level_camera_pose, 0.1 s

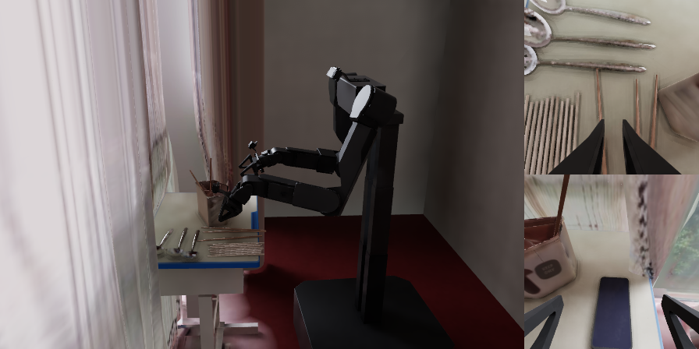R -90 716 2018, -92 38 -10, -11 -1 99, 99. L -155 776 1642, -61 79 1, -3 -4 100, 18. Camera 861, 0 34 94, 100 0 0
R478679755408538490489499599099 L461694661439579501497496600018

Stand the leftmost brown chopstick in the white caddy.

R477678754408538490489499599099 L459697657446584499493497600019
